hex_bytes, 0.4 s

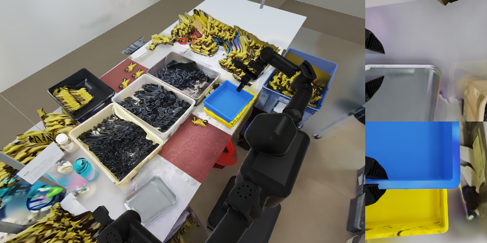R 405 1007 973, -21 97 6, 66 10 75, 3. L -266 1043 130, 1 93 36, 71 -26 65, 32. Camera 1132, 0 82 57, 100 0 0

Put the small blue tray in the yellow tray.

81BA878258007967EBFFF800800800800800800A92
